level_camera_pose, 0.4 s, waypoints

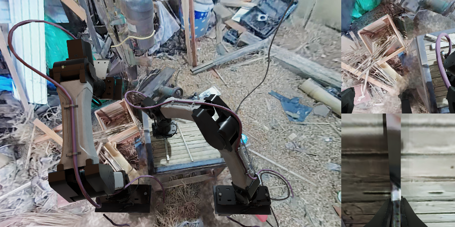R -33 848 404, 0 100 -2, 99 0 16, 7. L -227 554 434, 1 89 46, 100 0 -2, 90. Camera 869, -1 85 53, 100 1 0
R492712351500600498599500516007 L443638358501589546600500498090

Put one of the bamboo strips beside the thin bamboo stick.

R490713351499600500599501516000
